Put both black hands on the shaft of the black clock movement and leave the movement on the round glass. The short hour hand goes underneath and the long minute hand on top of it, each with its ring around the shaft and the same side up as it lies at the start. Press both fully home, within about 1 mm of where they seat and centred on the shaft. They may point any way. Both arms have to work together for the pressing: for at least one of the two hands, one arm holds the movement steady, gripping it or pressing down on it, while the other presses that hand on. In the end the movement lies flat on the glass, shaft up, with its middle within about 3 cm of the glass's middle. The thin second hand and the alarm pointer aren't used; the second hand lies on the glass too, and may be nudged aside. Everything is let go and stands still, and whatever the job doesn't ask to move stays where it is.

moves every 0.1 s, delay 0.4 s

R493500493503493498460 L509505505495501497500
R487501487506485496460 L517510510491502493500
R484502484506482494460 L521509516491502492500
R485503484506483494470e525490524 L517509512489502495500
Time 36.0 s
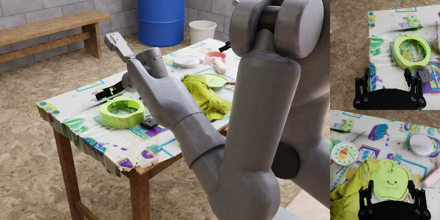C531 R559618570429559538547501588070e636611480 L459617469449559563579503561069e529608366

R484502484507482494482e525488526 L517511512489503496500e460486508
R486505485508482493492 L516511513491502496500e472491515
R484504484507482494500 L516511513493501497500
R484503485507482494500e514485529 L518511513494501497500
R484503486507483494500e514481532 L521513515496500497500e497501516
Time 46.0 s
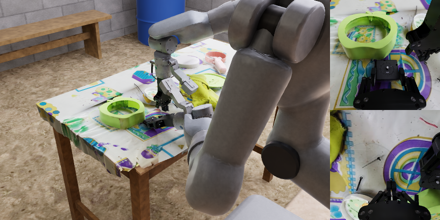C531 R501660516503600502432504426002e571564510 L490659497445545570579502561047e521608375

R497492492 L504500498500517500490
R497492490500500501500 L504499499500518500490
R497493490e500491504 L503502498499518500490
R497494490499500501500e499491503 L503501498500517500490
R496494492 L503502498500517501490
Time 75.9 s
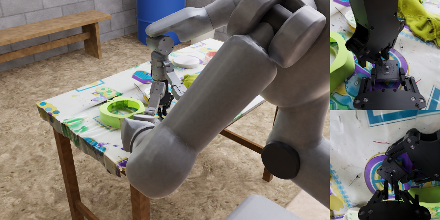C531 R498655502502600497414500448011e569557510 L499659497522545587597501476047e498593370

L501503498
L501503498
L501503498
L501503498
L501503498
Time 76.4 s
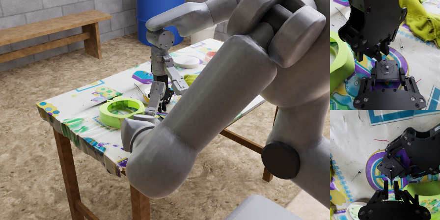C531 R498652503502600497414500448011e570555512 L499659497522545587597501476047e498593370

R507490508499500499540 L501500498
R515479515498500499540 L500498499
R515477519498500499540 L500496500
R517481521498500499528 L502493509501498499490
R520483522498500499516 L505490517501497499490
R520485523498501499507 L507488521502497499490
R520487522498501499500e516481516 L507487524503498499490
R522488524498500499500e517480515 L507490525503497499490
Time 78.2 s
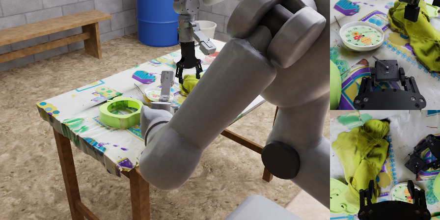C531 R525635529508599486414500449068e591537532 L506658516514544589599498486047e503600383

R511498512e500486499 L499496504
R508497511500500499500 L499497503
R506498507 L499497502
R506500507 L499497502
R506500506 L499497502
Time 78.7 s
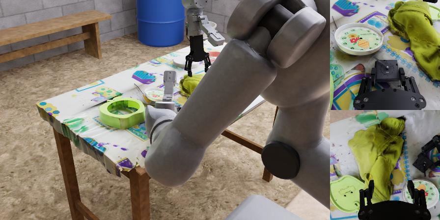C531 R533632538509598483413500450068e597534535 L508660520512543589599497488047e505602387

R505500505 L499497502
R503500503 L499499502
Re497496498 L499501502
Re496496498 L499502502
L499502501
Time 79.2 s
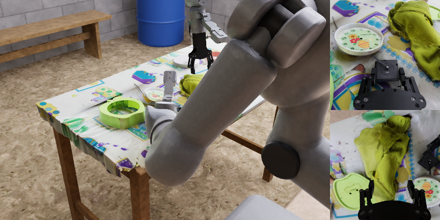C531 R536631541510598482413500450068e598532535 L508660520512543589599497488047e505602387

L500502500
L500502499
L500502499
hold
hold
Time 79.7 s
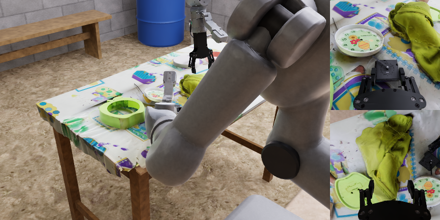C531 R536631542510598482413500451068e598531535 L508660521512542590599497488047e505602388

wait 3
L500501500500500501514
L500501500500500501511
L500501499500500500509
L499497502
L499496502
L499495503
L500494503
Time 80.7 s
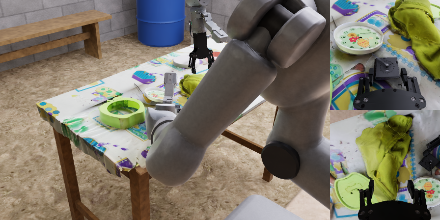C531 R536631542510598482413500450068e597531535 L508661520512543590599498488056e506602388

L500492503
L500490503
L498481494
L495473485
L494471480
L494472478
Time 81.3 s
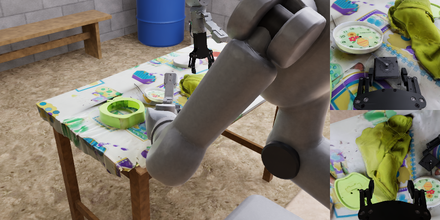C531 R536631542510598482413500450068e597531535 L508661520512543589599498487056e505602387

L494474477
L494475477
L496483487
L498491496
L499495501
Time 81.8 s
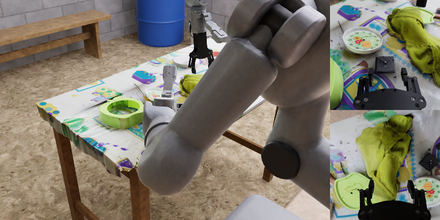C531 R536631542510598482413500450068e597531535 L507651512512543590599498487056e502598377

L499495501
L499496501
L499495501
L498495502
L498495502
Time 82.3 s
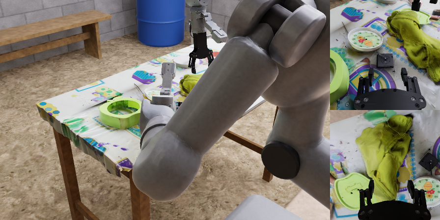C531 R536631542510598482413500450068e597531535 L506647507512543590599498488056e500595371

L498495502
L498495502
L498495502
L499496501
L500497501
L500498501
L500498501
L500498500
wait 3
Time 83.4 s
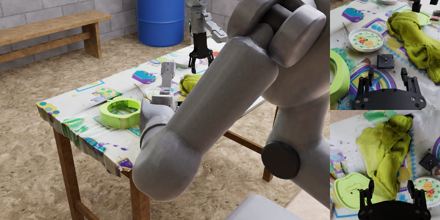C531 R536631542510598482413500450068e597531535 L506646507512542590599498488056e500595371

hold
hold
hold
hold
hold
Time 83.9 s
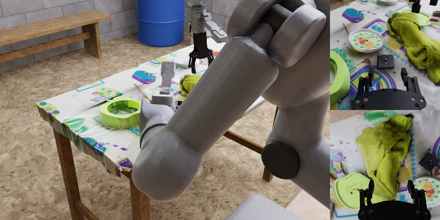C531 R536631542510598482413500450068e597531535 L506646507512542590599498488056e500595371

hold
hold
hold
hold
hold
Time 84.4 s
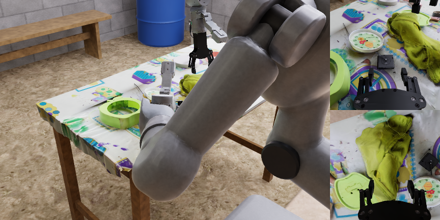C531 R536631542510598482413500450068e597531535 L506645507512542590599498488056e500595371

done
